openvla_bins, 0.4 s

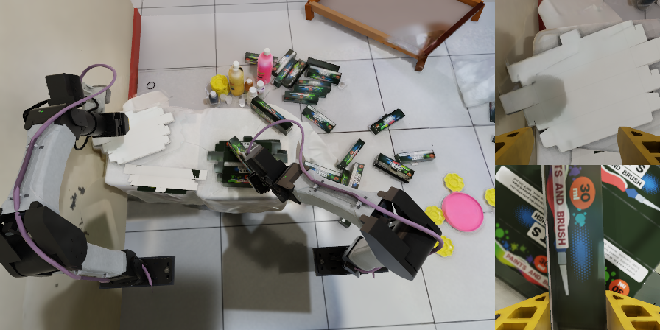R 39 31 852, -25 -5 97, 81 -56 18, 32. L -387 -113 777, -2 -11 99, 100 -5 2, 59. Camera 846, 0 -31 -95

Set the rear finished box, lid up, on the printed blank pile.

128 128 128 128 128 127 152 128 128 128 128 128 128 161
